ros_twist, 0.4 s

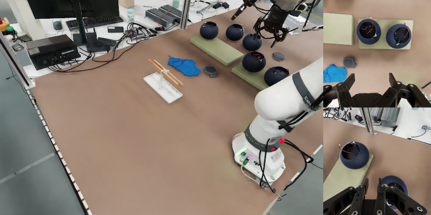R 674 -170 184, 35 20 -91, 39 -92 -5, 31. L 290 165 286, 0 0 -100, -100 -9 0, 88. Camera -35 1135 764, 46 -46 -76, -63 -77 9

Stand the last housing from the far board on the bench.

right_twist: {linear: {x: 0.095, y: 0.221, z: -0.018}, angular: {x: -0.01, y: -0.16, z: 0.31}}
right_gripper: {position: 0.031}
left_twist: {linear: {x: 0.000, y: 0.000, z: 0.000}, angular: {x: 0.00, y: 0.00, z: 0.00}}
left_gripper: {position: 0.088}
